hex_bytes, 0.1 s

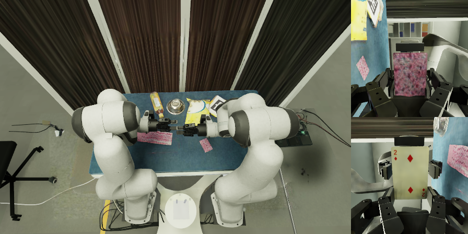R 18 1003 460, -100 0 -2, 0 100 0, 52. L -2 1004 494, 100 0 0, 0 -100 0, 74. Camera 1189, 0 88 48, 100 0 0

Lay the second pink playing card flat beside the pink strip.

8008008008008008008037FF7FE80680080080020B
